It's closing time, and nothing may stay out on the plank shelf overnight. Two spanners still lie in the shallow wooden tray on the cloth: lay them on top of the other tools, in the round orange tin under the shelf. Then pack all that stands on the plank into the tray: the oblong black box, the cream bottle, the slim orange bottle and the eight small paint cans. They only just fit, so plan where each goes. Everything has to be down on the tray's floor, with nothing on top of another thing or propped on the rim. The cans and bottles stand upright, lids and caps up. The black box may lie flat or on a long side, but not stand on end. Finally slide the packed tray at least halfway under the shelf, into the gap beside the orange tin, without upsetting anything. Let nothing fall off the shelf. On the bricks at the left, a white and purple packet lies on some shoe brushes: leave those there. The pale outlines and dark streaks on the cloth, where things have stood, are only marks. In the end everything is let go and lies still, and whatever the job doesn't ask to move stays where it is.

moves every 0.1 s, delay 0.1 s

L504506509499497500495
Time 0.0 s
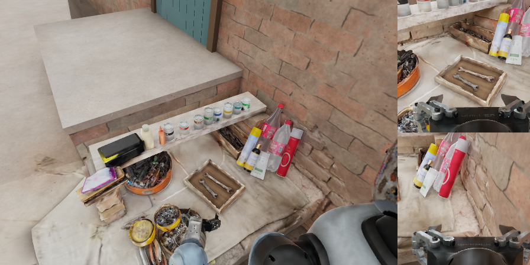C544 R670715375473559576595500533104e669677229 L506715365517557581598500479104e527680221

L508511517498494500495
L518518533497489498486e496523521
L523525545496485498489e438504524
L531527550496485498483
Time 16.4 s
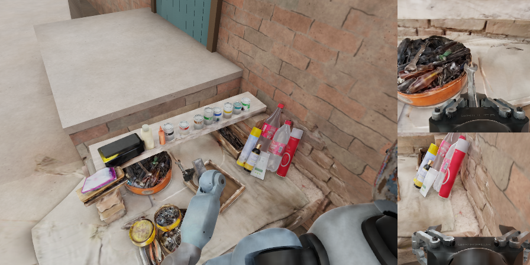C544 R670715375473559576595500533104e669677229 L480735429459564566585500553016e484692294

L442500507502500502490e474475498
L451499507501500503490
L469501505
L479498505
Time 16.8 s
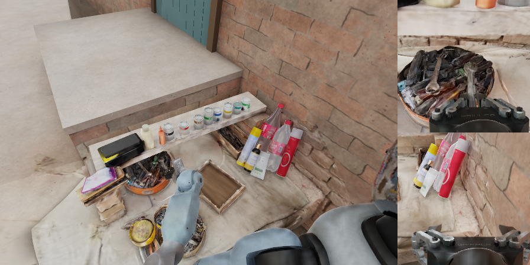C544 R670715375473559576595500533104e669677229 L460735432459562567585500552016e475684292

L490497503
L496496502e496495500
L499497502e497496500
L500497502
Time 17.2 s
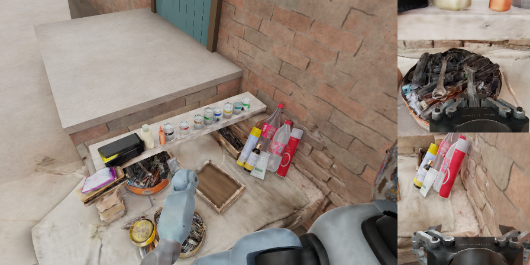C544 R670715375473559576595500533104e669677229 L456735432458561567585501553016e474682293

L500497502
L500497502
L500498501
hold
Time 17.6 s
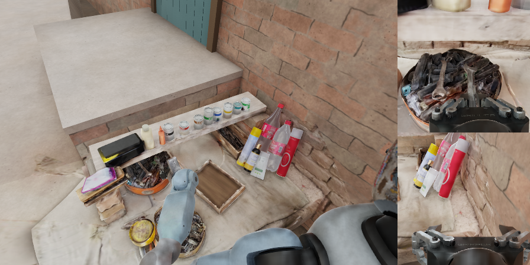C544 R670715375473559576595500533104e669677229 L456735433458561567585501553016e474682293

hold
L495501506
L489503511
L479509518
L472513523500500500490
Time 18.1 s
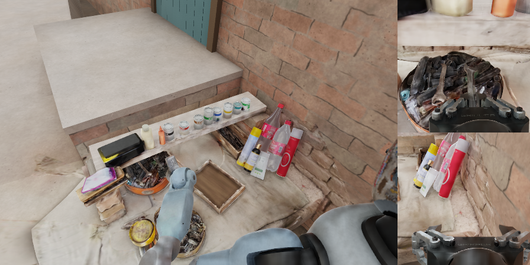C544 R670715375473559576595500533104e669677229 L454735435458561568585501552016e474682295

L471515523
L473515521
L480516516
L484516512
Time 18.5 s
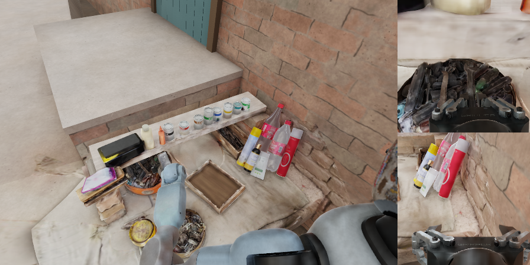C544 R670715375473559576595500533104e669677229 L443740445458560568585500552016e476682304

L490515507
L494513505
L497508502
L499506501
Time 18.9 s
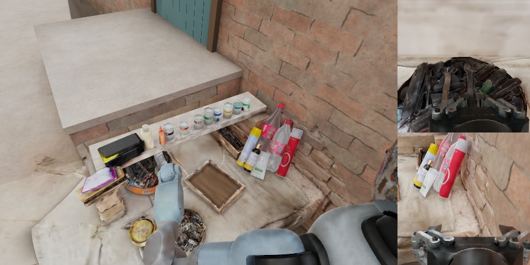C544 R670715375473559576595500533104e669677229 L439744449458560568585501553016e477682309

L501506500
L502506499e497497500
L502505499e497497500
L501504498
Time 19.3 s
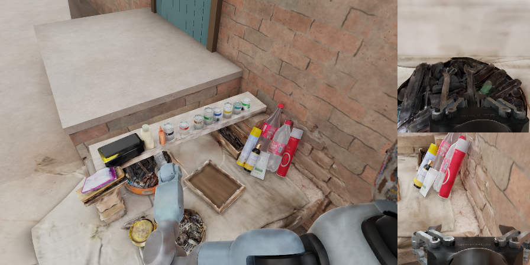C544 R670715375473559576595500533104e669677229 L439745449458560568585500553016e477682309

L500504498
L500504498
L500504498
L500504498
L500503498
L500503498
L500502499
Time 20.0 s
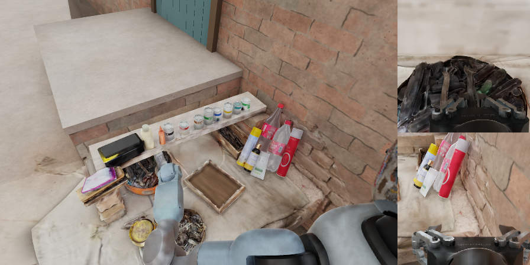C544 R670715375473559576595500533104e669677229 L439745449458560568585500552016e477682309

L500502499
hold
hold
hold
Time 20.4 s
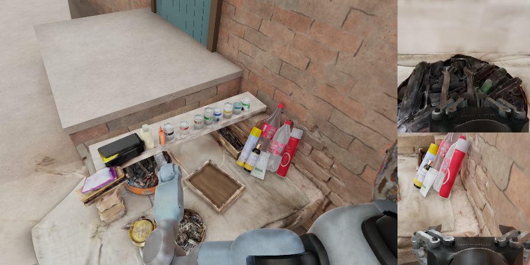C544 R670715375473559576595500533104e669677229 L439745449458560568585500552016e477682309

hold
hold
L500500500501500500518
L500500500501500500518
L500499500500500500516
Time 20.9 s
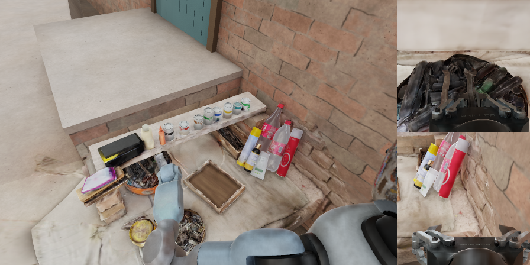C544 R670715375473559576595500533104e669677229 L439746448458561568585501553023e477682309

L501495503501500500505
L501495503
L500496503
L500498501
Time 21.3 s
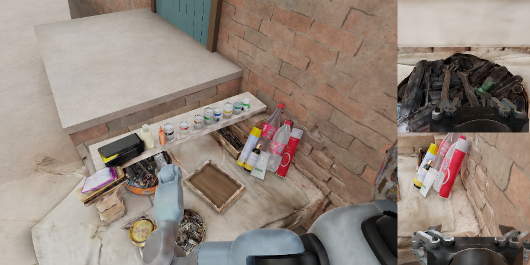C544 R670715375473559576595500533104e669677229 L439746448458560568585500553032e477682309

L501493498
L503489495
L510481482
L517475471
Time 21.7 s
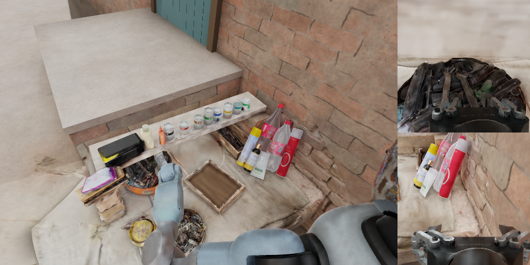C544 R670715375473559576595500533104e669677229 L440743447458560568585500553032e475681306

L524470462500504500500
L528468458500507500500
L522463459499517501500
L518459463499526500500
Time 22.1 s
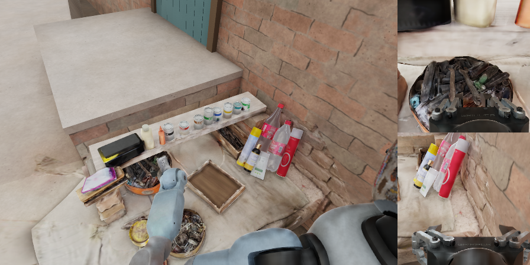C544 R670715375473559576595500533104e669677229 L448731432463561571588499547033e467671290

L505455463499528501500
L504458464498528501500
L499461467496528504508
L488457461496527503508e510502457
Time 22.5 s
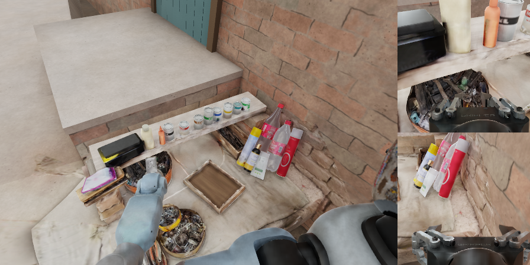C544 R670715375473559576595500533104e669677229 L453713421492561579599500510033e456641275

L472444463494528509524e505489472
L466443466492527512520
L462445475492524513533
L463450483493522512523
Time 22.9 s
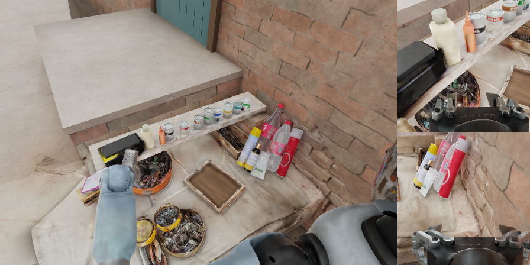C544 R670715375473559576595500533104e669677229 L448697409513567573596509474055e457640266

L462460495493522512530
L458469503493521512520
L454482515489519512518
L450493523486517513509
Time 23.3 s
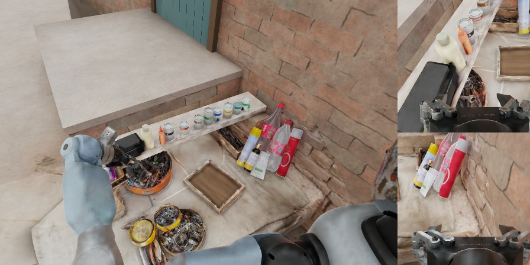C544 R670715375473559576595500533104e669677229 L434679407525578557576521438092e454626284

L454502526487513512507
L457508523489509511500
L467511512492505507500
L478507508495502505500
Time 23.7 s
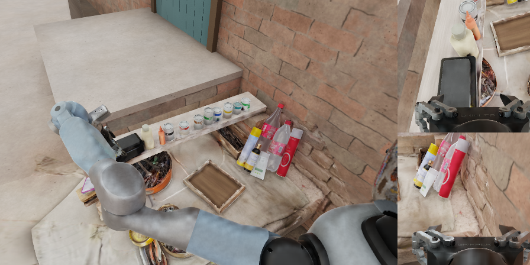C544 R670715375473559576595500533104e669677229 L420678418522589540557521421101e459612317

L485505500497499502500
L494502500
L497501498
hold
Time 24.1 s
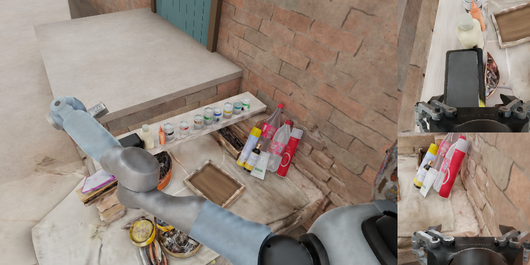C544 R670715375473559576595500533104e669677229 L415679419520591536556520420101e464613329

hold
hold
L500505504499500502500
L500508507497500504500
L500515512495499508500
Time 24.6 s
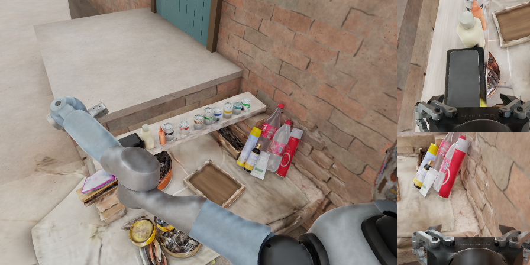C544 R670715375473559576595500533104e669677229 L415680420518592536556520420101e465613329

L498520516493499511500
L502520513495500507500
L503519511498500502500
L498516502
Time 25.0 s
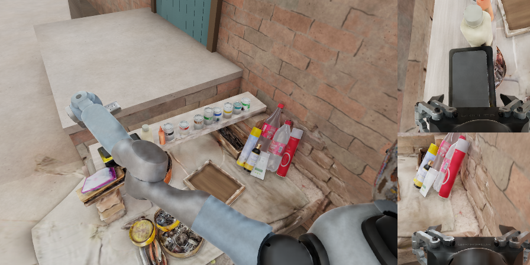C544 R670715375473559576595500533104e669677229 L416687426508595530555521419101e468614335

L499513502
L499507503
L500505502
L500502501500500501476e500498500
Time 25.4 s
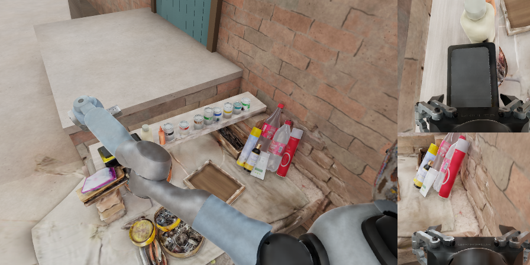C544 R670715375473559576595500533104e669677229 L415691427508595530555520419101e469617338

L499501500500500500476
L499500499500500500482
L498500499500500501487e499499498
L498500499500500501487
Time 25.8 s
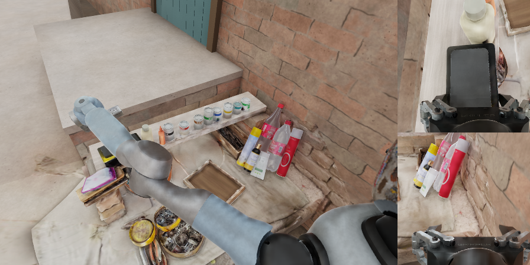C544 R670715375473559576595500533104e669677229 L416692427508595530555520419090e469617338

L498500499500500500487
hold
hold
hold
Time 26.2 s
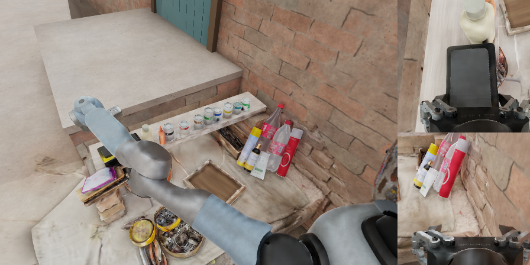C544 R670715375473559576595500533104e669677229 L415692427508595530555521419090e469616338

hold
L499493498
L498487496
L500474491
L503464489
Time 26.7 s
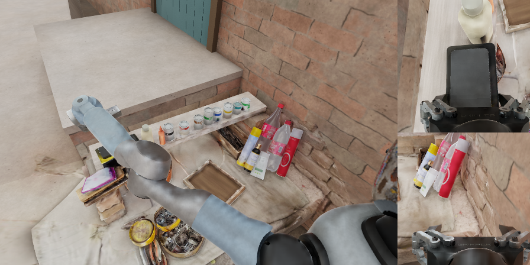C544 R670715375473559576595500533104e669677229 L414690424507596528555519419090e468615334

L515465477503499498490
L527471466503499497490
L545480462504500496490
L556484468505500496490
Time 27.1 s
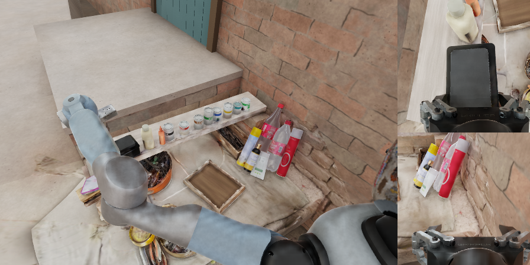C544 R670715375473559576595500533104e669677229 L417680410507596529560519422090e459608313

L566491483505501496490e489520441
L569497494505501497490e494522460
L572504506504500498490
L572510512504499497490
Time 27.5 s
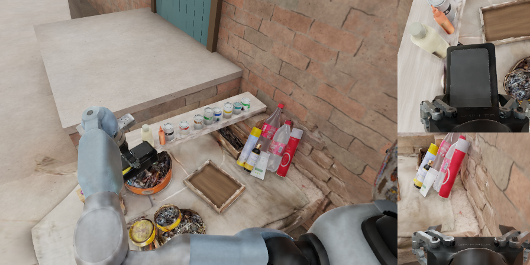C544 R670715375473559576595500533104e669677229 L439681401509594533564519426090e454615290

L571517516504500497490
L567523517503499497490
L562530518
L559534519501501499490
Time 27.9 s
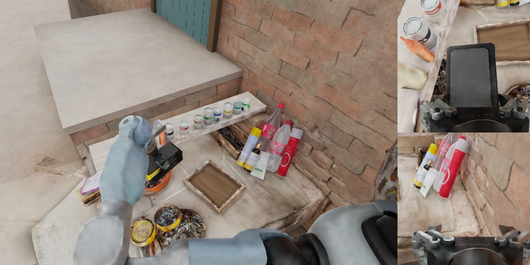C544 R670715375473559576595500533104e669677229 L464690407512592537568520430090e454618290

L554540520
L553542520
L550544523500501499490
L549546525
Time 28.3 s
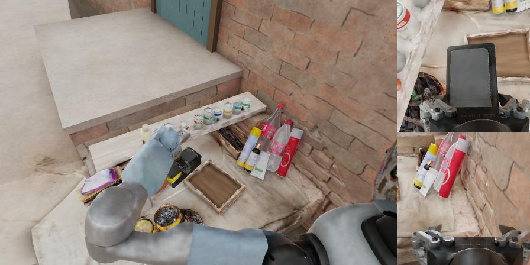C544 R670715375473559576595500533104e669677229 L485708415512592538569520431090e456612303

L547548525e518490559
L546548527501501499490e523494561
L544548526
L542550525501499500490
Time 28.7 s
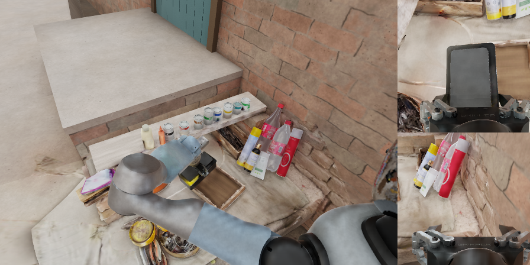C544 R670715375473559576595500533104e669677229 L503728424513592538569519431090e463610325

L539540523
L534530521e525512539
L522518517e519504527
L513510513
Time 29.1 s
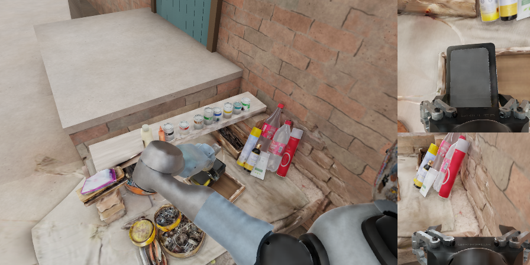C544 R670715375473559576595500533104e669677229 L516744431513592538570519431090e472616342

L505503508
L505498506
L505494507
L505494507
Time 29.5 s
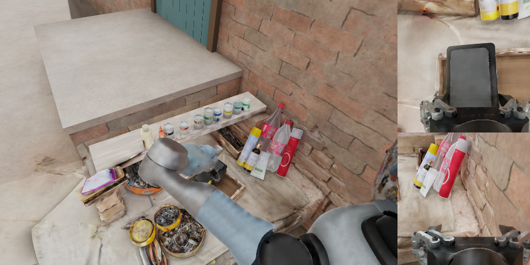C544 R670715375473559576595500533104e669677229 L517747432512592538570519431090e475617345

L505494506
L505494506
L505495505
L503496504
L501498503
hold
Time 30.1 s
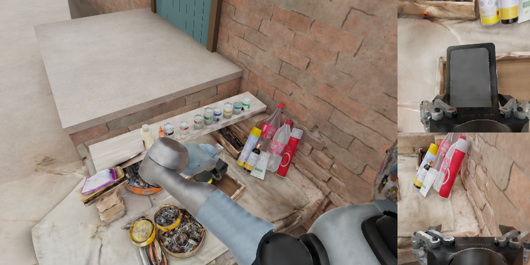C544 R670715375473559576595500533104e669677229 L518746433513591539570520431090e475617345

hold
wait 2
L494504510
L486508520
L482513521500500500490
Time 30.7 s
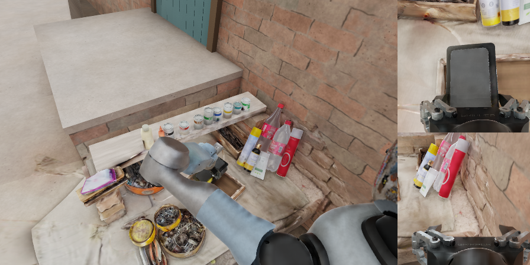C544 R670715375473559576595500533104e669677229 L518746436514591539570519431090e476617346

L482516516
L488518508
L490518504
L492515499498500502490
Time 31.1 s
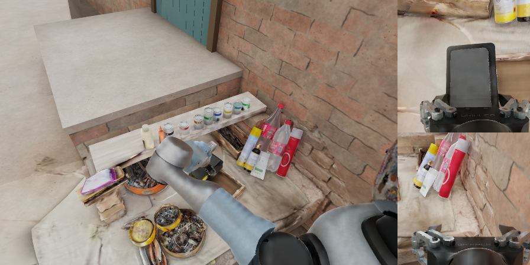C544 R670715375473559576595500533104e669677229 L513751442514591539570519431090e479621350

L492512497497500503490
L494511499496500504490
L495512499495500506490
L497509499496500504490e514498513
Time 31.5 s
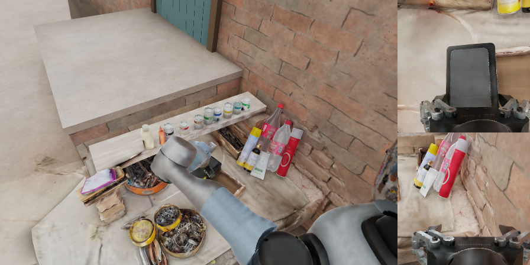C544 R670715375473559576595500533104e669677229 L511755443510593536569519430090e482623353

L498508500497500502490e513498511
L495507500497500503490
L495507501497499504490
L496507499498499502490
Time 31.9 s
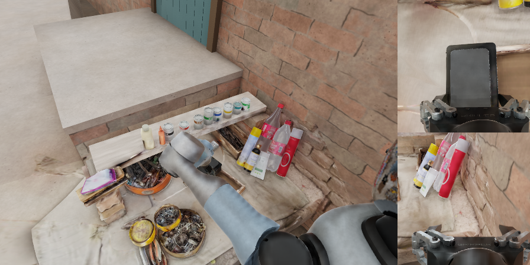C544 R670715375473559576595500533104e669677229 L512757444507594532568519429090e487623357

L496508499498500501490
L495509499e509501507
L495509499499500502490e510500508
L494509496499500503490
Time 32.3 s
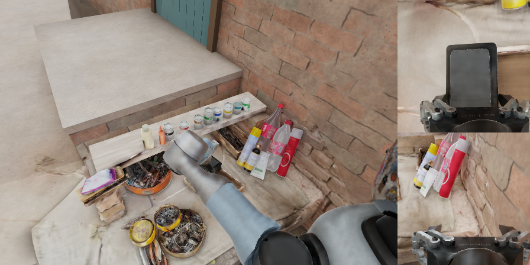C544 R670715375473559576595500533104e669677229 L512758445507595531568518429091e490623359

L494509494
L494509493
L494509493
L494509493
L494509493
L494509493
L494509493
L494509493
L494509493
L494509493
L494509493
L494509493
L494505493
L494501493499499501490
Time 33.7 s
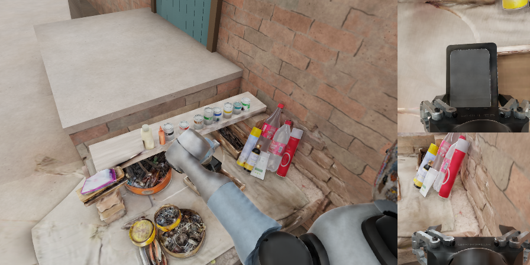C544 R670715375473559576595500533104e669677229 L512758446506595531568519429091e491622360

L495497492500499500490
L496494494
L496493497
L497494497500500499490
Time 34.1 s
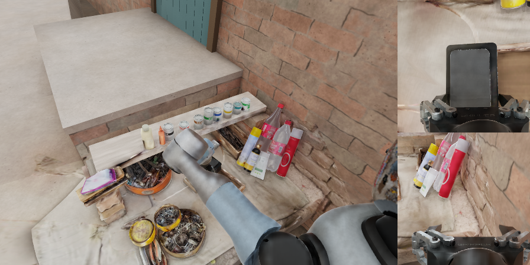C544 R670715375473559576595500533104e669677229 L511756444506595531568519430091e489621359

L494498494
L493501493e500493499
L494502495e503494501
L496501497
